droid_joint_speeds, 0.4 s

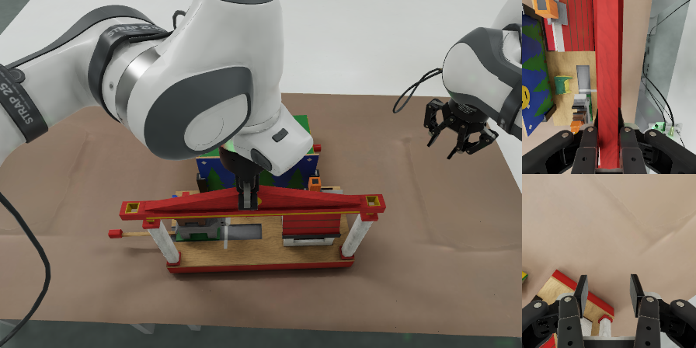R joints -18 -17 17 -122 6 106 44, 477 -387 264, 0 0 -100, -72 -70 0, 45. L joints -12 -18 -38 -108 -12 93 43, 287 21 337, -3 0 -100, -100 -6 3, 17. Camera -2 -10 827, 57 2 -82, 4 -100 0

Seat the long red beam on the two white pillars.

[0.00, 0.00, 0.00, 0.00, 0.00, 0.00, 0.00, 0.49, -0.01, 0.03, -0.03, -0.03, 0.02, 0.04, -0.01, 1.00]
